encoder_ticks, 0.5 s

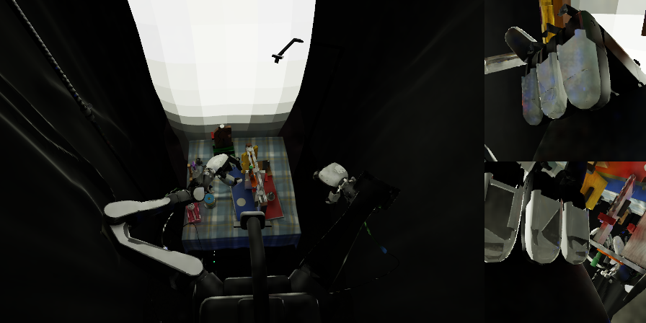R joints -95 -23 50 9 72 -40, 362 -324 124, -6 46 -89, -94 -33 -11, 84, tips 37 131 72, 41 20 87, 26 79 3, 39 82 -12, 57 74 -22. L joints 30 -56 48 131 33 -120, 425 25 149, -9 -93 -35, 100 -10 1, 38, tips 22 -104 81, 24 -44 87, 19 -76 14, 35 -76 4, 52 -75 -7. Camera -126 46 1162, 52 -3 -85, -4 -100 1
963,1787,2619,2147,2872,1588,84,37,131,72,41,20,87,26,79,3,39,82,-12,57,74,-22,2390,1414,2589,3540,2429,688,38,22,-104,81,24,-44,87,19,-76,14,35,-76,4,52,-75,-7

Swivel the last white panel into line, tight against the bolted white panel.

963,1787,2619,2147,2872,1588,88,37,130,72,41,20,87,26,79,3,39,82,-12,57,74,-22,2388,1428,2576,3565,2398,682,35,22,-104,81,23,-44,87,19,-76,14,35,-76,4,52,-75,-7
